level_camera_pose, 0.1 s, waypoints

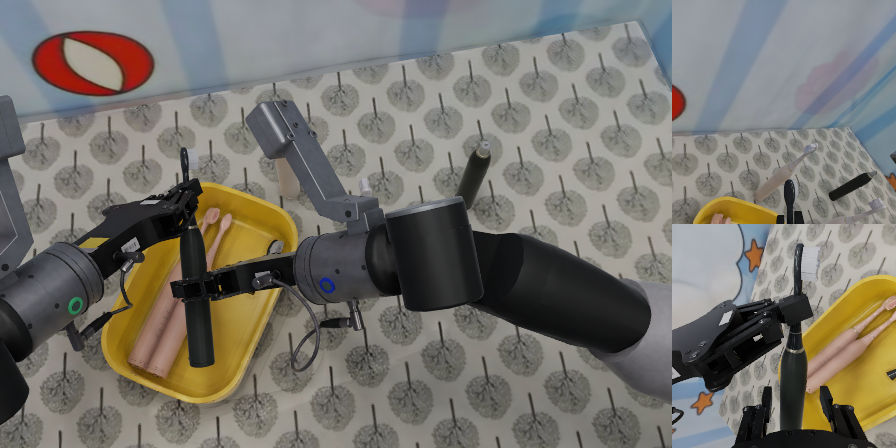R -125 661 209, -77 64 9, 61 67 41, 46. L -143 622 287, 47 50 73, 84 -50 -20, 9. Camera 837, 0 93 38, 100 0 0
R469665302423564509561567541046 L464655322547550573584450480009

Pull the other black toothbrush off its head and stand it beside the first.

R468666303424564509561568541046 L464655322548550572584450479000
